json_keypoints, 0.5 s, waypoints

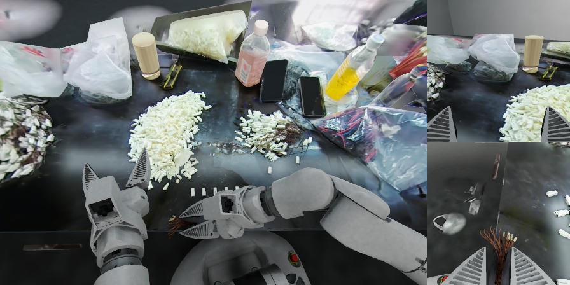R 349 139 29, 14 70 -70, 98 -19 0, 29. L 517 254 144, 91 4 -40, 4 -100 -2, 119. Base. Camera 260 127 639, 43 -19 -88, -30 -95 5
{"right": {"points": [332.5, 55.5, 112.9, 324.8, 144.0, 28.6, 373.4, 134.5, 28.7]}, "left": {"points": [407.1, 248.5, 192.1, 519.7, 184.5, 142.5, 514.0, 323.1, 145.0]}, "base": [0.0, 0.0, 0.000]}

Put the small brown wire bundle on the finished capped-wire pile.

{"right": {"points": [365.9, -21.1, 182.8, 370.7, 67.1, 98.8, 411.8, 54.9, 99.2]}, "left": {"points": [407.3, 248.5, 191.7, 519.8, 184.5, 141.9, 514.1, 323.1, 144.4]}, "base": [-1.3, -0.4, -0.001]}
